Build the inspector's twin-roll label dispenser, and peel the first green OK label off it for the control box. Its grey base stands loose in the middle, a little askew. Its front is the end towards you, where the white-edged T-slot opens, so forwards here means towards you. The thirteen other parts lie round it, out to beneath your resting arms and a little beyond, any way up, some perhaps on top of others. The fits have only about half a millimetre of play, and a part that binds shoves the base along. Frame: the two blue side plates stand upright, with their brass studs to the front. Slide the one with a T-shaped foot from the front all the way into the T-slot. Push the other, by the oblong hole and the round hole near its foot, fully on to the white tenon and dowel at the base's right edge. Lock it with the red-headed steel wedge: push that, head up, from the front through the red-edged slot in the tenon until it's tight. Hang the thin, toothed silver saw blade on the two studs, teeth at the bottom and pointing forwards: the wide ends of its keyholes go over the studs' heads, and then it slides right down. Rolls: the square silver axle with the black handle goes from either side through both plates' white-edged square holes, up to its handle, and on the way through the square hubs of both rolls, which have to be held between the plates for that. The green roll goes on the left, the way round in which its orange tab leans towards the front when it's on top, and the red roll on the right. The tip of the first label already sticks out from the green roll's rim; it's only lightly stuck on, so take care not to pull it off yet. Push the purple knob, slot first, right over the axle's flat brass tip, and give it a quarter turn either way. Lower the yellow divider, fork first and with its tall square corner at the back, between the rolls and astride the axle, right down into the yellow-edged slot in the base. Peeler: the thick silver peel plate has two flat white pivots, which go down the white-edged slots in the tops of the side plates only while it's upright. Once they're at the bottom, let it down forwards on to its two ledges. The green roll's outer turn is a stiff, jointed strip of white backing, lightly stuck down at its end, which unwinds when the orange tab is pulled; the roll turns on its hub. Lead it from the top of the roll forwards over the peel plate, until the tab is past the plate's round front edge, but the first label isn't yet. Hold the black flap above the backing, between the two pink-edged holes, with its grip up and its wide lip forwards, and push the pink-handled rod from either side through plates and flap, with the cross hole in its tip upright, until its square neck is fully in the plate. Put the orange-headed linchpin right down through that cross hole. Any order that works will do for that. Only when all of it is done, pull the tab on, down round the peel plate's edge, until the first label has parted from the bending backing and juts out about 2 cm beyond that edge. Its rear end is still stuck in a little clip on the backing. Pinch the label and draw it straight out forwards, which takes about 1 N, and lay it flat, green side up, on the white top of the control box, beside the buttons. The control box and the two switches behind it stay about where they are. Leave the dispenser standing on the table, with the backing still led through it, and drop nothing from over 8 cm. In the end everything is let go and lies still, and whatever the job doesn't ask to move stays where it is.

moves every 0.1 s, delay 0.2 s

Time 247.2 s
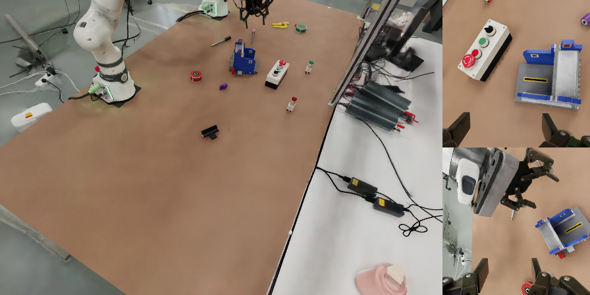C553 R539620547471581552575553460059e443570491 L559667581525590465403523492088e493554693

R472502514504498486500 L515515534505498510500
R470502513504499486500 L515515534505498510500
R470502514504498484500 L516515535505498511500
R471502516504498482500 L519517538505497511500e540492517
R473503512503499485500 L514514532504498510500
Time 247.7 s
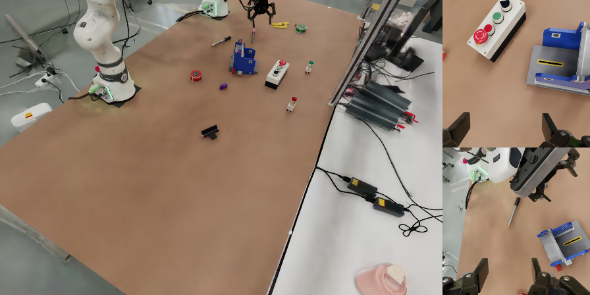C553 R533619554483583553584540464059e428559493 L570671591520594472403517486088e500552695

R472503511502499485500 L514514532504498510500
R473504511502499484500 L513514532504499511500
R473505513503499483500 L516515534505498511500
R476505509502499486500 L511512527503498510500
R476507506502499486500 L512510526503497510500
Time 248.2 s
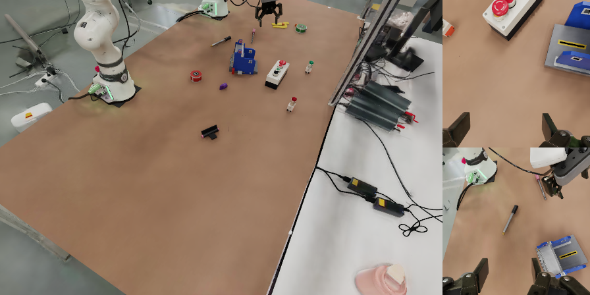C553 R526620563497584554591524467059e413552495 L583676605516597480403512480088e506552695

R478509505502499486500 L513509525503497510500
R478511507502499485500 L517510528504496511500
R480510503502500488500 L515508524503496509500
R480510502501500488500 L519509526504496507500e514502496
R482510501501500488500 L521511528505495506500
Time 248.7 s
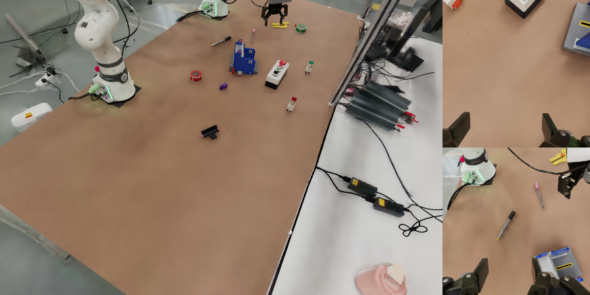C553 R521622568506584554595512470059e404550497 L591679613508598484403504475088e510552693

R482512502502500487500 L524513531507495507500
R484510499502500490500 L520512526506496506500
R484511497501501490500 L524513527507495505500
R485509496501501491500 L525514528508495504500
R485509497501501490500 L529516532509494505500
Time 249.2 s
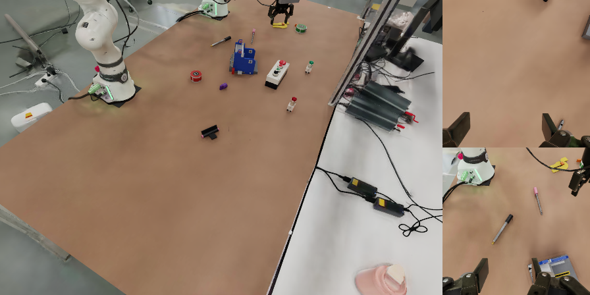C553 R517626572514583555596502472059e397549498 L601682624502599489405498468088e515554690

R486507495501501492500 L523513527508495504500
R487507494501501492500 L525513528508495504500e513513480
R489505493501501493500 L526513529508495505500e516513480
R490505492501501493500 L529514532508494506500
R490504492501501494500 L524511527506495505500
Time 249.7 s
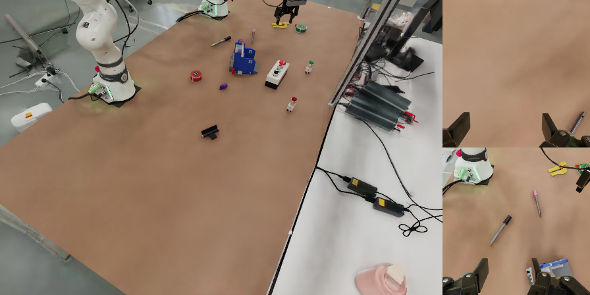C553 R515629574519582555596497473059e394548499 L610685633499600496407497462088e518558683

R491503490501501494500 L526511528507495504500
R492501489501501495500 L526512528507495504500
R493500489501501496500 L528513531508494505500
R493500489501502496500 L524511526507495505500
R494500489501502496500 L526511528507495505500
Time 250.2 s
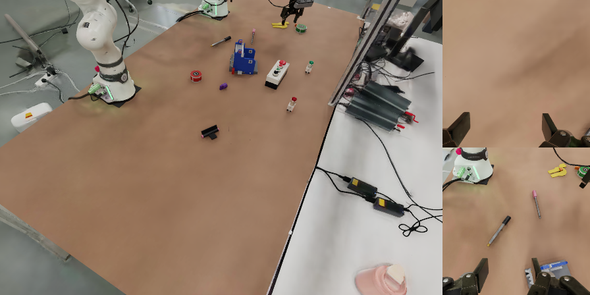C553 R514630575520581555596494473059e392548499 L621689643495600502410496456088e525563678

R493501489501502497500 L528511529508495505500
R493502491 L530512532508494505500
R495502493 L525510526507495504500e525518491
R498502497 L526510528507495504500e527519493
L527510529508494504500
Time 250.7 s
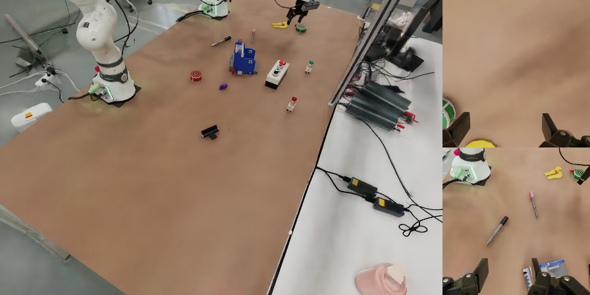C553 R512630572524580555595491471059e389548499 L631693654490599509414496449088e533570673

R502501502 L530509534509494504500
R503501503 L533509537510493504500
R503501502 L535509539511493504500
R503501502 L529507533510494504500
R503501502 L527506530510494503500e529523501
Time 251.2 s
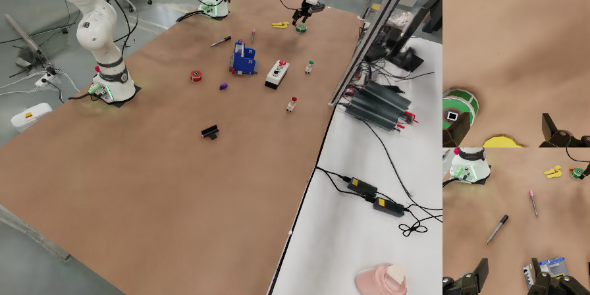C553 R512630572524580555595491471059e387548498 L643698665484598514418495443088e545579670

R503501502 L523504527509494503500e526520503
R503501502 L520502525509494502500
R503501502 L517499526509495502500
R503501502 L515497524509496502500
R503500502 L512496522509496501500
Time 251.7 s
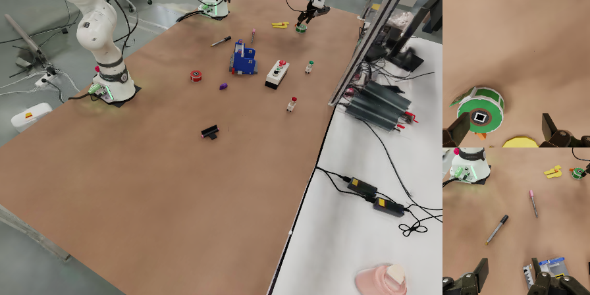C553 R512630572524580555595491471059e388548498 L651702671481597517421495439088e553586670

R503499502 L510495520508496501500
R502498502 L507494518508496501500
L506494518508497501500
L506494518508497501500
L506494519508497501500
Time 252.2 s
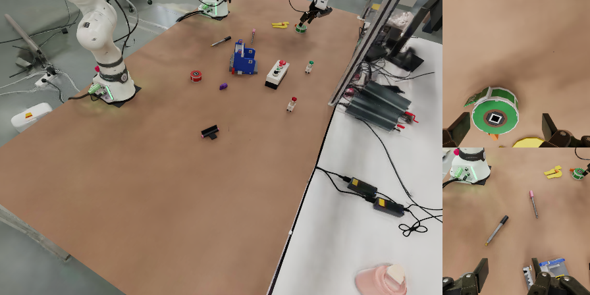C553 R513630572524580555595491471059e389548498 L655703674480596520422496438088e557590671

L505494518507496501500
L504493517507497501500
L502492515506497500500
L501491514506497500500
L499491513506497500500
